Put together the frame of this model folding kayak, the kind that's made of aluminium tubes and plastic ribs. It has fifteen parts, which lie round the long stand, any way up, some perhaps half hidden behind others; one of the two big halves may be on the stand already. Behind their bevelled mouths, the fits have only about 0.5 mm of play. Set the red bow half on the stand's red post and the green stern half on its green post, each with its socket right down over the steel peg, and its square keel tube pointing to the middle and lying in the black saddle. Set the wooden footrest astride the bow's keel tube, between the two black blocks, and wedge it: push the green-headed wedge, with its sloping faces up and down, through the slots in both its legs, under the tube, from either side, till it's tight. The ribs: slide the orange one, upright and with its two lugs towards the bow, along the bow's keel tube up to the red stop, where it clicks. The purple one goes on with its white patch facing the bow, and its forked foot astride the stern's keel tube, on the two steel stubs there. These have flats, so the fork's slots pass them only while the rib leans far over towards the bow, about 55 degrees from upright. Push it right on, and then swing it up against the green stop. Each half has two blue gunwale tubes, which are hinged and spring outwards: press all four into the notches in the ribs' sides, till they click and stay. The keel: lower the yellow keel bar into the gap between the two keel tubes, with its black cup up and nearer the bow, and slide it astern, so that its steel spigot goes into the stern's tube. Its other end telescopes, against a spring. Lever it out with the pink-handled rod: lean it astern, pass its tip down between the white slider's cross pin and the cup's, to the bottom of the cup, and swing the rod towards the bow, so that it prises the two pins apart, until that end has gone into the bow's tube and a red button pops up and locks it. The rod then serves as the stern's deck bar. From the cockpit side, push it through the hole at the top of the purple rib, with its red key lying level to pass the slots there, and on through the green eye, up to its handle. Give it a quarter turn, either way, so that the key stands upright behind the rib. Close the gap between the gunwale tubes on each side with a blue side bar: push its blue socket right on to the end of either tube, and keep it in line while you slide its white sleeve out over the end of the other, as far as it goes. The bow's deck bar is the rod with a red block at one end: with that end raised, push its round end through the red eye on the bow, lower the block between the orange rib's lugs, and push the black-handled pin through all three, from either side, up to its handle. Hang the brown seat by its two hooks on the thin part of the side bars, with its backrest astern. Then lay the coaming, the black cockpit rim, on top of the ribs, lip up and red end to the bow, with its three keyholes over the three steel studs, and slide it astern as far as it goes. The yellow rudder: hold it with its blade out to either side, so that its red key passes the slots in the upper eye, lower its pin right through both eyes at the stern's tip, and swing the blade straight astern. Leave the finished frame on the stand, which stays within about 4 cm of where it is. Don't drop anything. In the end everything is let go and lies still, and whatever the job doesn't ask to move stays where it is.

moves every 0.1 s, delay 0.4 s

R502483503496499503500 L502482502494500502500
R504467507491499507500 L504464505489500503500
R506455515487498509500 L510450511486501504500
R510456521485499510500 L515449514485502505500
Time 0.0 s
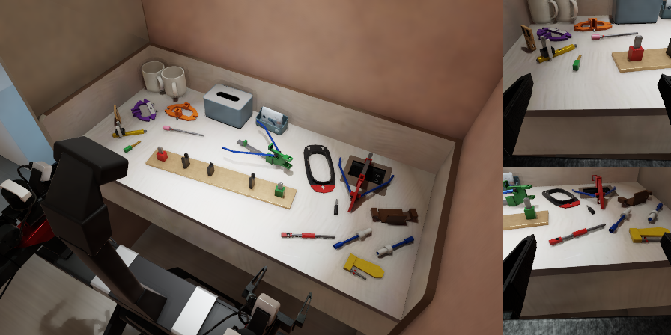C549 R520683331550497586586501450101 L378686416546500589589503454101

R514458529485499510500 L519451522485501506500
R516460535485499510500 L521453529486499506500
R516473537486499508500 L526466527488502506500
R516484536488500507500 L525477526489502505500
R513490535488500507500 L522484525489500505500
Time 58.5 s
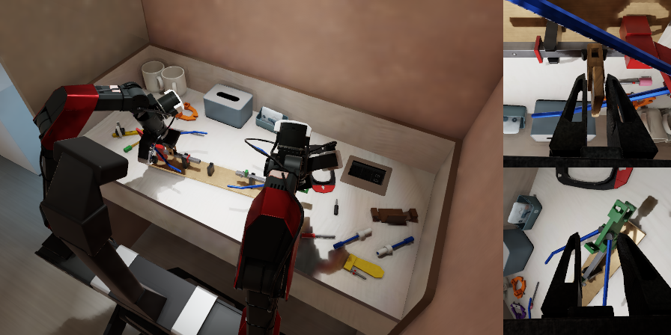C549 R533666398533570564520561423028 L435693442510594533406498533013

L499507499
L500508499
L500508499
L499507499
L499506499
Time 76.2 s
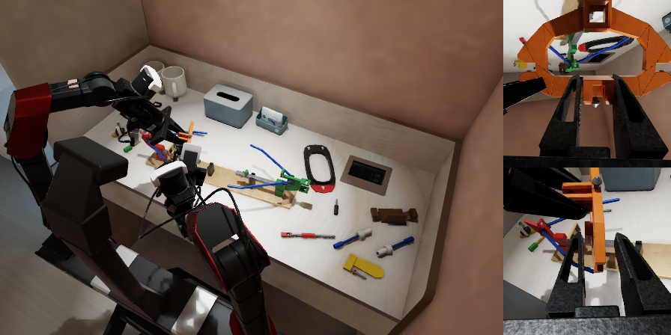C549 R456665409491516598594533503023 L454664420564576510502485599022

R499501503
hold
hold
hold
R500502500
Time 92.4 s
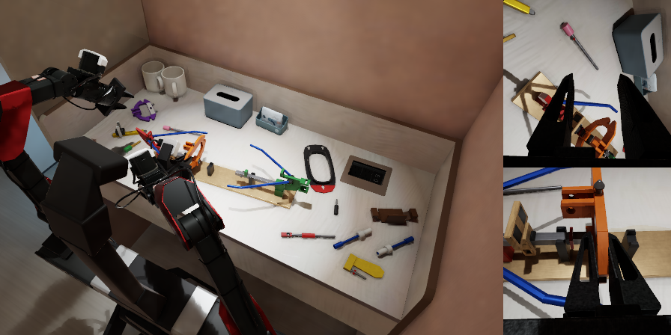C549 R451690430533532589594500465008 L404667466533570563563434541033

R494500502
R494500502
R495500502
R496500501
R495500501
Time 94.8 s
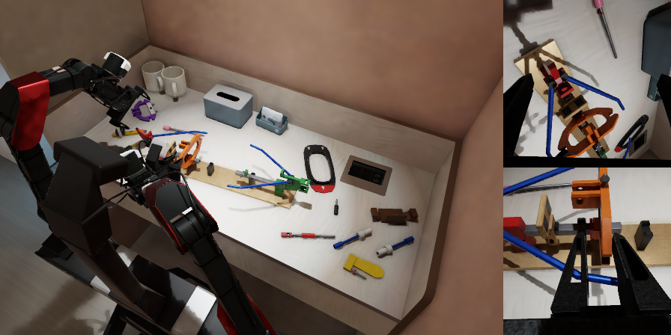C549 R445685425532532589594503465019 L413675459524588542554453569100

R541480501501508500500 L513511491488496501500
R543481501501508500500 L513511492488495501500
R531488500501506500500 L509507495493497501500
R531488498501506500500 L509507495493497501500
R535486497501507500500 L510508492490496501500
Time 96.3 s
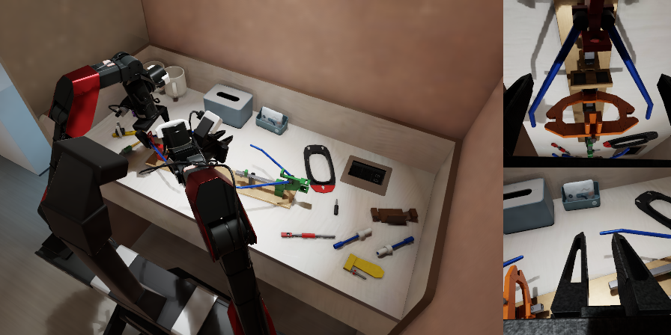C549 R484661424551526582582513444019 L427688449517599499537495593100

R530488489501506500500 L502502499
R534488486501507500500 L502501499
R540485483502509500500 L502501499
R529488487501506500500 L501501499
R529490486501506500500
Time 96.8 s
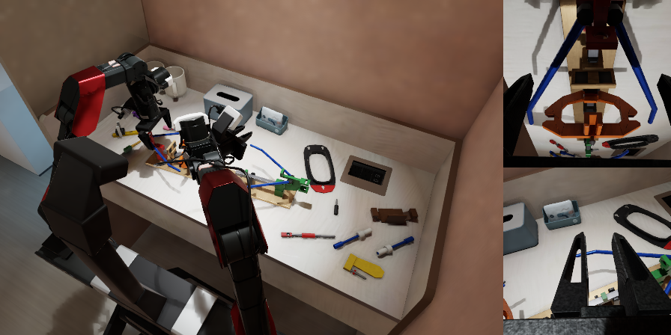C549 R497655421557525578577516438019 L428689448517598495535499594100

R533489483501507500500
R539487480501508500500
R526491486501506500500
R526492487500503504500
R531492487500501507500
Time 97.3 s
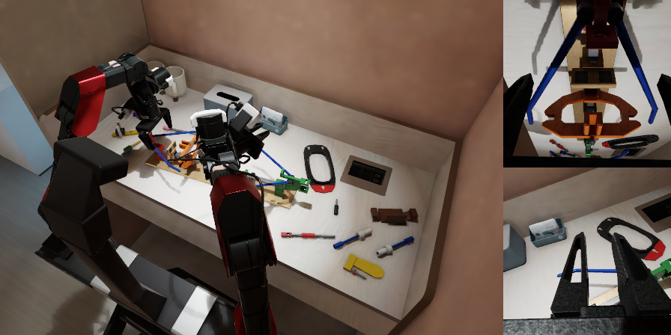C549 R511648415564523573571520432019 L428689448517598494535499594100

R533497488497499510500
R526500491497495513500
R520505491495494515500
R518507490494494515500
R515507488495494515500
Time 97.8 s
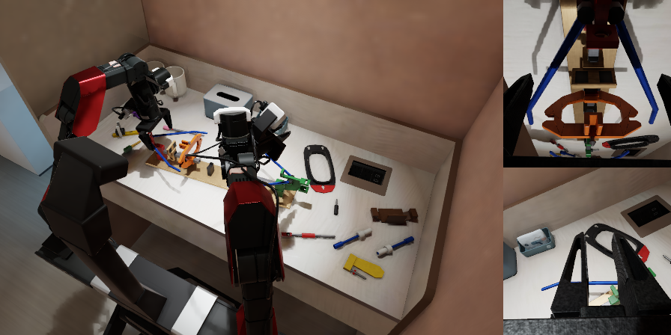C549 R522645411561528574569527433019 L428689448517598494535500594100

R514508485495496516500
R514519480490498512500
R514528479487499508500
R511523484490501505500
R510522486491502502500
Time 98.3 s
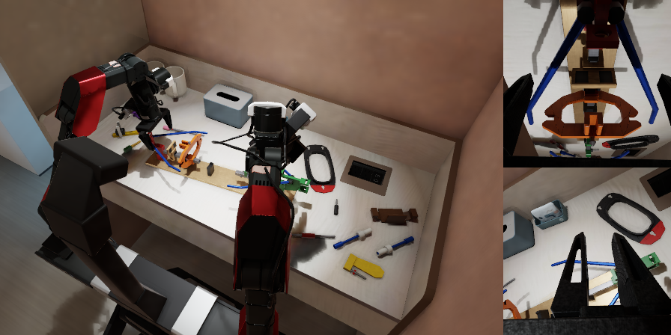C549 R526648409537549579570541442019 L428689448517598494535500594100

R508524487491502500500
R508525487490502500500
R508521488492502501500
R508517490493502501500
R507514491494502500500
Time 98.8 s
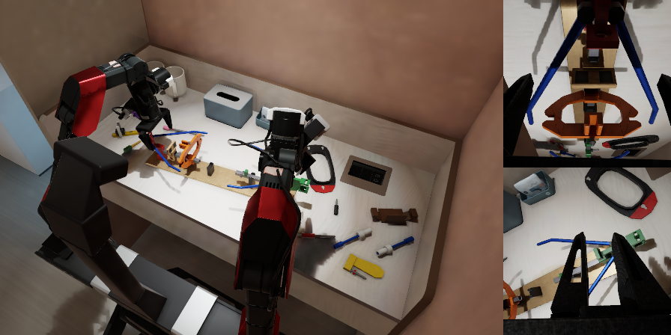C549 R529656404531560574569539439019 L428689448517598494535500594100

R506512492495502500500
R506512491495502500500
R507512491495502500500
R507512491494502500500
R506512491494502500500
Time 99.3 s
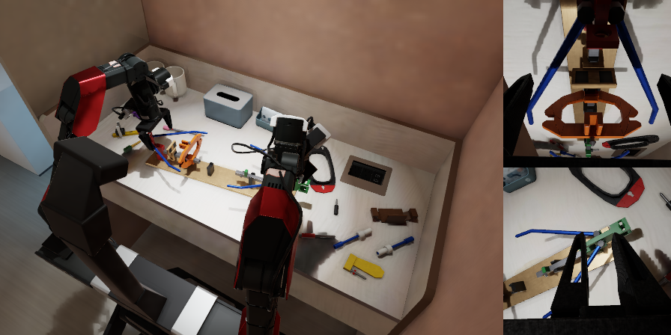C549 R530662401531566569569535436019 L428689448517598494535500594100

R505509493496502500500
R505507494497502500500
R505506494497502500500
R505505495497502500500
R505504495
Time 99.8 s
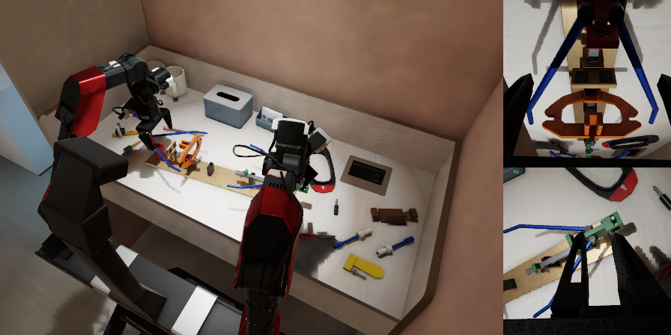C549 R531665400531569566569532434019 L428689448517598494535500594100

R504503496
R502502498
R501501499
hold
hold
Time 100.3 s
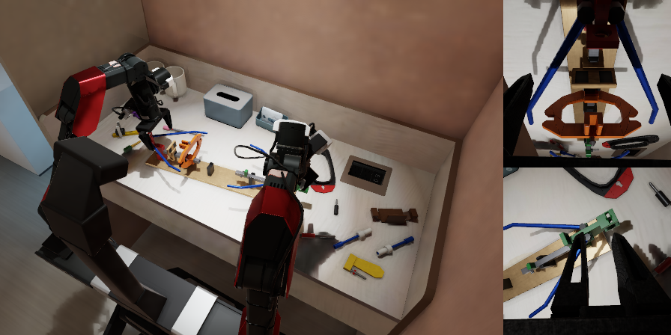C549 R532666398532570564568530433019 L428689448517598494535500594100

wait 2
L501505499
L502509499
L502507499
L502506499501501499500
L502506500
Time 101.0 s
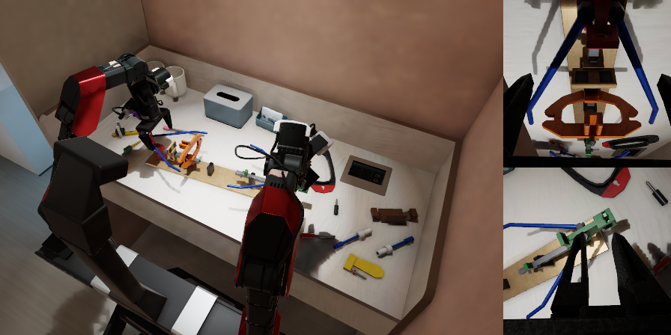C549 R532667398532571563567530432019 L428690447516598494535500594100

L501507499
L501505499
L501504499
L501504499
L501502500
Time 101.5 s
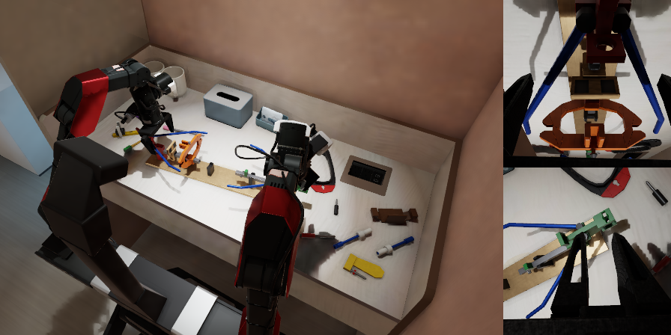C549 R532667398532571563567530432019 L429694447517598494535499594100

hold
hold
hold
L500499500500500500460
L500499500500500500460
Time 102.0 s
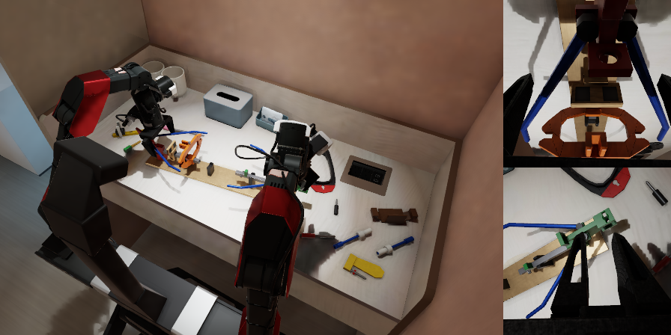C549 R532667398532571563567530432019 L429696447517598494535500594100

L500500500500500500465
L499500500500500500484
L499500500500500500487
L499500500500500500487
L500499500500500500487
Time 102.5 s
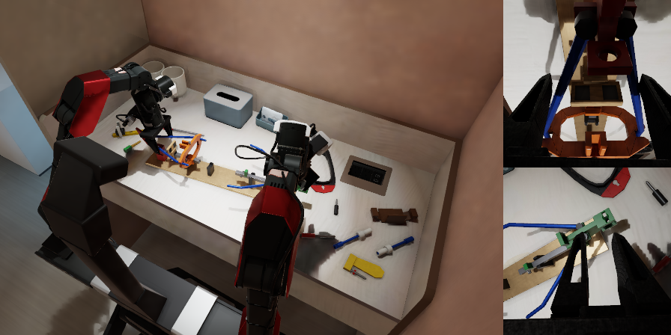C549 R532667398532571563567530432019 L430696447517598494535499593066

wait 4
L500500500500500500536
L499500500500500500536
L500500501500500500526
L501500501500500500506
hold
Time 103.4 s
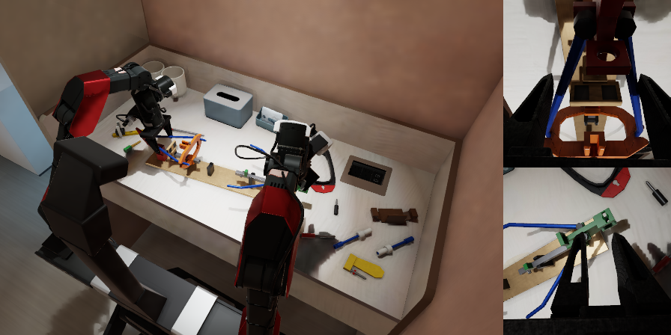C549 R532667398532571563567530432019 L430696447517598494535500594076

hold
hold
L498495501
L496488502
L496484503
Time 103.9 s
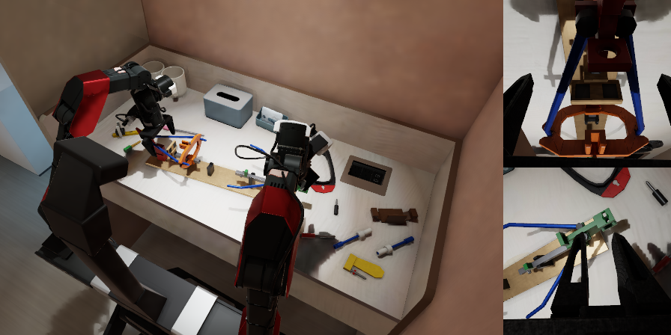C549 R532667398532571563567530432019 L430695447517598494535499593100

L497485503
L499489502
L499492501
L499497501
hold
hold
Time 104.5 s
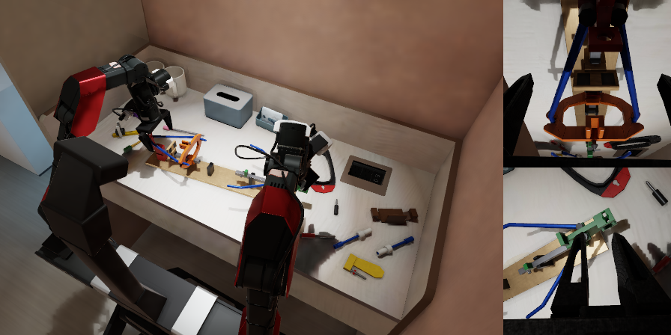C549 R532667398532571563567530432019 L428689447517598494535500594100

hold
L495494502503505497460
L491488503507510495460
L487483503510512493460
L486482501512513492468
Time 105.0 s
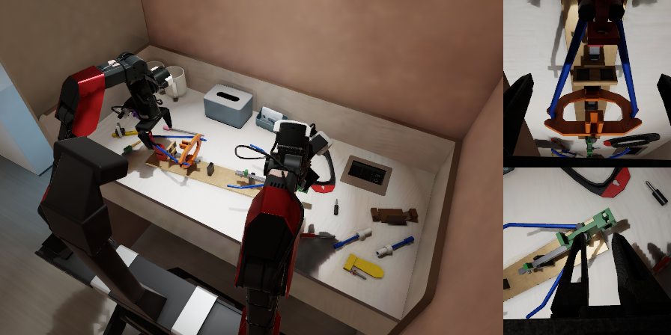C549 R532667398532571563567530432019 L428688447517598494536499593100

L484483500512512493481
L484484499512512494493
L484486499512513494500
L484487498512513495500
L483488497513512496500
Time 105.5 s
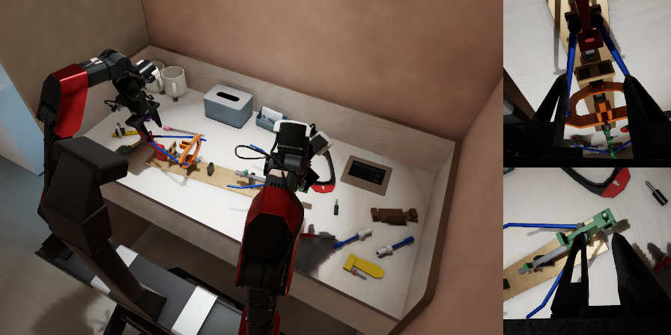C549 R532667398532571563567530432019 L423682449526596506555480581036

L484488496514511496500
L484491496514511497500
L485493497514512498500
L486499500514512499500
L487502503514512499500
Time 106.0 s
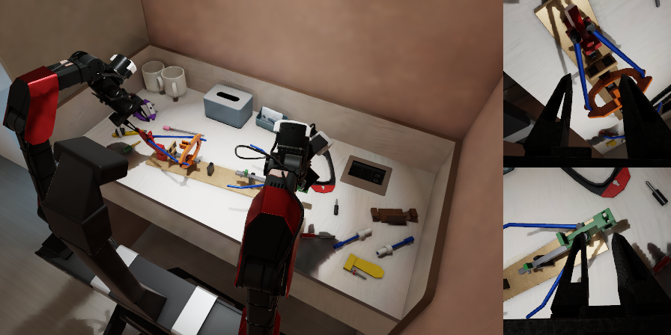C549 R532667398532571563567530432019 L415676448536591520570459559036

L487506504513512501500
L487508504514511502500
L488509503514511502500
L487508502514511503500
L487509503514511504500
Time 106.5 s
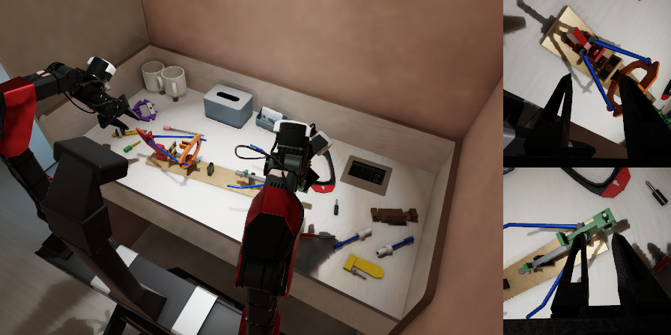C549 R532667398532571563567530432019 L408675449543584533580448529036

L487510502514510504500
L487513503513510504500
L488516504513511505500
L488522507513510507500
L488525507512510508500
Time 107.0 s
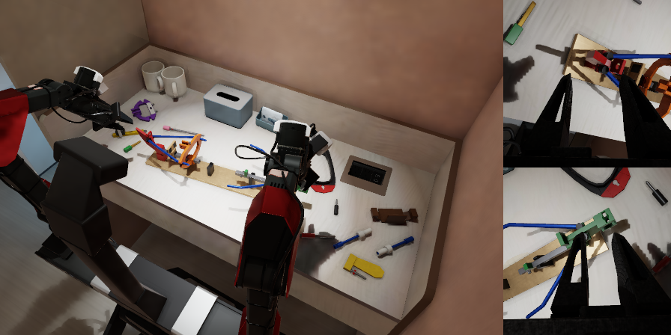C549 R532667398532571563567530432019 L403680452545577544587451497036

L487526505511510509500
L487526504511510509500
L486526502511510509500
L486525500511509509500
L487524498510508508500
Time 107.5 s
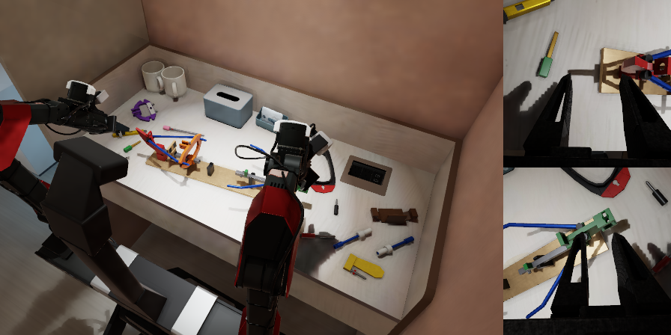C549 R532667398532571563567530432019 L397689455545572553589468468036

L490521497508507507500
L493516498505505505500
L496513500503503504500
L498512502502502503500
L499511501502501502500
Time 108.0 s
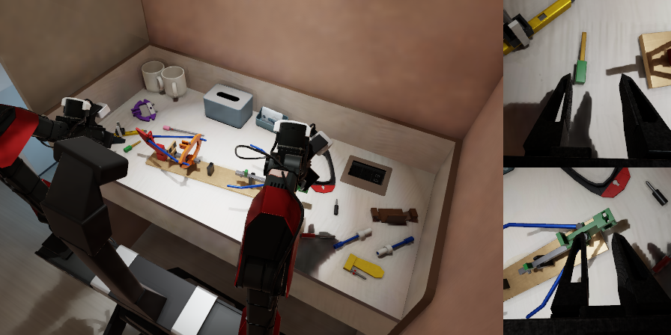C549 R532667398532571563567530432019 L391700456543568560585490449036

L498510501502501502500
L499507500
L501506501
L502506502
L503507502
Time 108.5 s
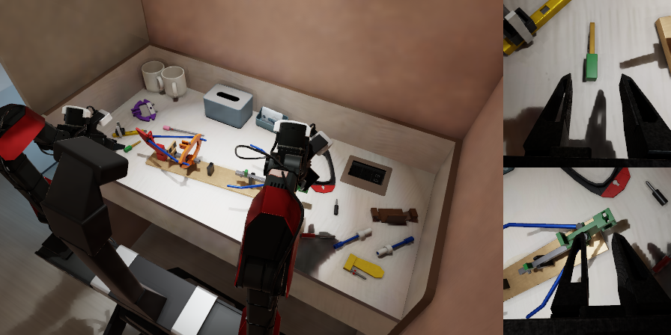C549 R532667398532571563567530432019 L390705457543566561583497445036

L503505501
L502502500
hold
hold
hold
